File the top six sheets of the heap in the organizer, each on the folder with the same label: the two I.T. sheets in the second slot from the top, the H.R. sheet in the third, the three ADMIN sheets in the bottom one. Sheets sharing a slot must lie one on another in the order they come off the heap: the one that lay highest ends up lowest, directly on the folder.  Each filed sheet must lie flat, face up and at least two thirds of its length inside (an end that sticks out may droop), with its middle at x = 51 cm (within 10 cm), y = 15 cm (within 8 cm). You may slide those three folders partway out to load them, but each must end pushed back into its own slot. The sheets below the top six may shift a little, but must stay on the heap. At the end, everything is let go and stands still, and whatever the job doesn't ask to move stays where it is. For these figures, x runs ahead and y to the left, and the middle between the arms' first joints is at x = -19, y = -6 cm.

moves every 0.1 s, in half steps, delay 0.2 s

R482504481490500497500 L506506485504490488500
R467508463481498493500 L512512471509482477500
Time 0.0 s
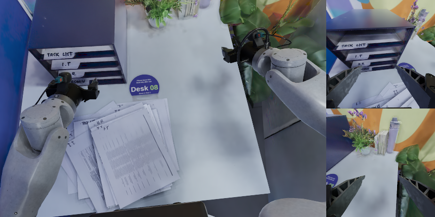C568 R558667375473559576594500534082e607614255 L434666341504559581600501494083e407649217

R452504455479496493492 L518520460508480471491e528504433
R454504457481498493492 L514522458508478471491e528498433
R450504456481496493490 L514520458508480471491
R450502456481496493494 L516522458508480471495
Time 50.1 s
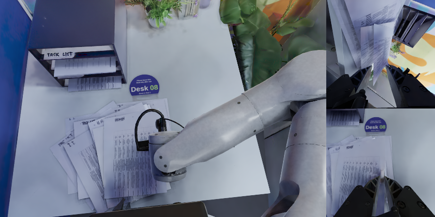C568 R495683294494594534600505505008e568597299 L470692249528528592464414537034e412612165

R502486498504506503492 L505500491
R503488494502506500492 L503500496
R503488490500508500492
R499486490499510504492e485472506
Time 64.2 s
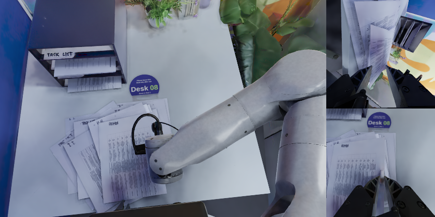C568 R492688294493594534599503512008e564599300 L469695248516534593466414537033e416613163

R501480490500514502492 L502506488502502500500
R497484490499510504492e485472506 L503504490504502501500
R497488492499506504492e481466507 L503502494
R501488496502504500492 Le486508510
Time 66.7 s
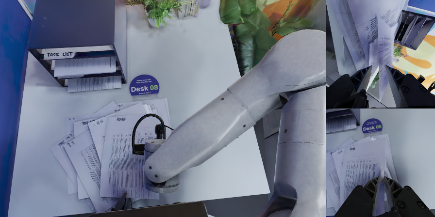C568 R492681290496594535600506495008e557588302 L469699254520531593470412536018e413620168

L500500502500500500492
L500500502500500500492
L500500502500500500492
R490506513502494500493 L490490511496498516492
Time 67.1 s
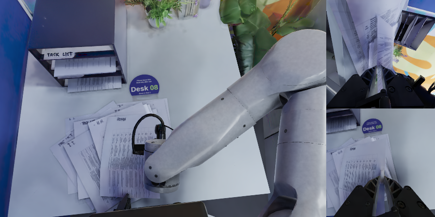C568 R492681290496594535600506495008e557588302 L470699254519531593469412536009e413620168

R482512526504488501492 L481482520492498529492
R470518540504488501493 L469474530490496529492
R459520549502492500493 L458478538488494527492
R471512532 L474484527494496515492
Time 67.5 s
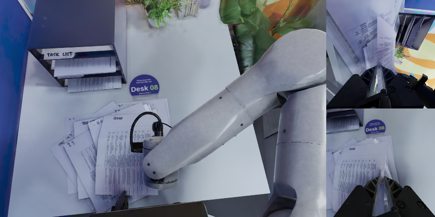C568 R489683295493593536600507501008e556588302 L466698258511540591484410541009e412618168

R469510532498498500493 L472488526495498509492
R456514540494494499493 L459494534488498512492
R455512546 L458488540492496511492
R455512546498498500493 L460488541495496509492
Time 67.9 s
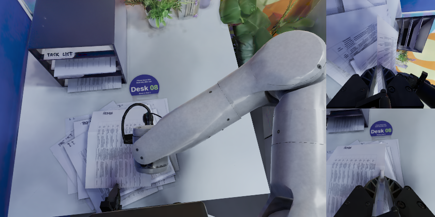C568 R482686302492594534600506505008e552590303 L459696264505548588492413548009e408616169

R451512547496496499493 L455494544493496509492
R455508544e482526499 L460492541495498507492
R457508546498500502493e482530499 L460492543495498505492
R452510550496498501493 L457496546493498505492
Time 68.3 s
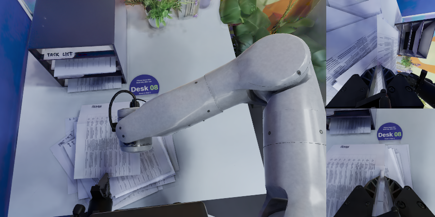C568 R473688311492594532600506508008e547593303 L450694272500552585496415552009e403616173

R459506545 L463494543497498506492
R461500547498500500493 L463494545
R456500554 L460498551498498502492
R463498549500500502493e478526497 L465494546e496514512
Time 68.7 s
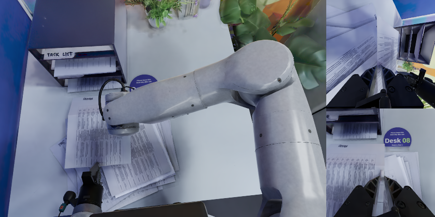C568 R465690320492595529599506509008e542597303 L443694280497556583496417556009e400618177

R465498547502498502493e479528495 L469496546502498502492e501518510
R462500553 L464500551
R472498540 L472498540
R484500544 L484498542
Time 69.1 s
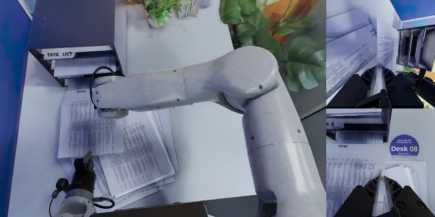C568 R458691329491595529599506511008e537600303 L437694289496556583497417556009e399620180

R488504555498500500493 L490504553498498500492
R493506564496502499493 L493504564
R495510560e477524491 L493506560498500500492
R500502544498502500514e489520494 L496510556492500499492
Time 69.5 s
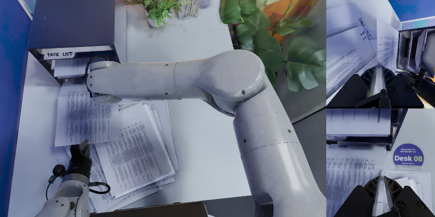C568 R455691341491596528599507511008e532602302 L434694301495556582496417556009e398627186

R504492529498502500513 L496508554488500500492
R525482512500502500509 L496504558488500500492
R542476500 L495504562490500501492e507540551
R558476492 L495506564490500501492e510540554
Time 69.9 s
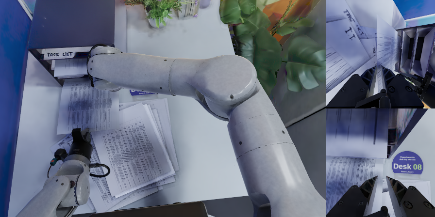C568 R456691346491596527599506511019e532603301 L433697311495564577496423564009e398634196

R563478487 L497506566490500499492
R562488475500498502500 L496506568492502499492
R563498467502494500500 L496508568492500499492
R544502478 L498504540
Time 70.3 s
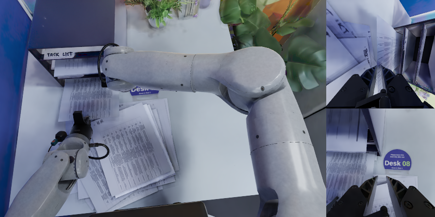C568 R467687342490596527599507511019e544600303 L432698324496570572496428570009e399641207

R538506471500494498500e543506494 L500504542496500499492
R542508458502490498500e552508491 L499514550490502499492
R529508466500494500500 L498504540
R529510466502492498500 L498502542
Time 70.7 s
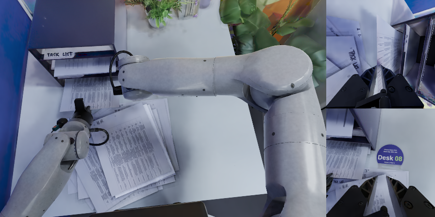C568 R476688336490595528598505517019e554599302 L431701333496574567496433574009e401645217

R535514453505488497500 L501514549496500499492
R526512461502492498500 L499506536
R522512463502492498500 L499504536
R525514451504490499500 L500510542502500500492
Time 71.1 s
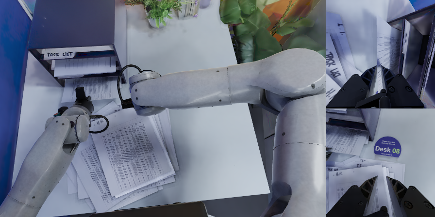C568 R481690328489595529597504524019e561600301 L431701342496575567495433574009e404648225

R527518441503488496500 L499508548e528516532
R524518449501490496500 L500508542
R514512470 L498504526502500500492
R512510475500496498500e513514494 L497502522
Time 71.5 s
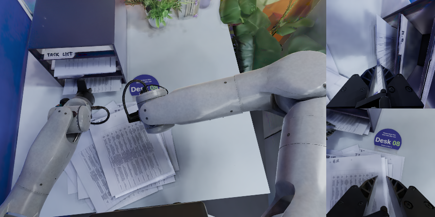C568 R485693318488594531595502531019e564601300 L431703350496574567496433574009e407649231

R510510475502494498500 L499506522502500500492
R506510473 L501504520
R505506479502496500500 L502504516504500501492
R507506483 L502504514
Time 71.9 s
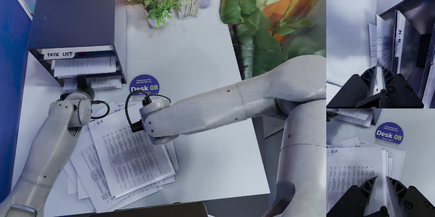C568 R486695313488594531594501534019e566603299 L430703354496573568496432573009e409650234

R507508483 L503506510
R506508485500498498500 L501504510
R504506488 L501502508
R503508496 L501502504502500500518
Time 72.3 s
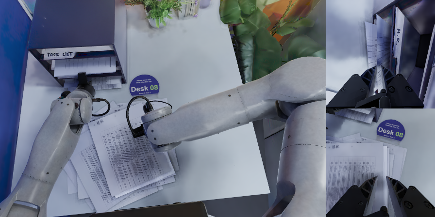C568 R487696310487594532593500536019e566603298 L430704357496572569496431572009e410651236

R500512500 L502502500502502500518
R502512500 L502504498500502500513
R502506500 L500504498
L500504498
